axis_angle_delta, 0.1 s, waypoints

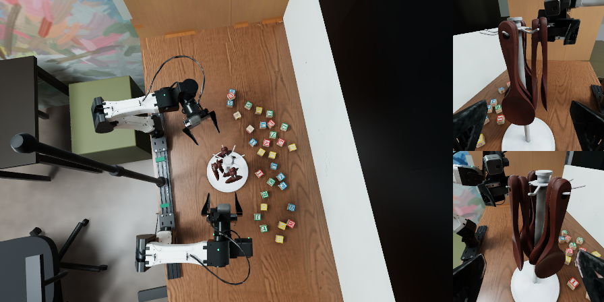R 284 -114 371, 14 97 -20, 99 -13 3, 91. L 259 115 347, 36 -93 -9, -93 -35 -7, 91. Camera 299 -120 1261, 3 18 -98, 99 -15 0

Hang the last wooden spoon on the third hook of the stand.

right position: 0.5 -0.2 -0.2; rotation: 0.11 0.58 -0.81 0.5; gripper: 9.2
left position: 0.0 0.0 0.0; rotation: 0.37 0.10 -0.92 0.2; gripper: 9.2
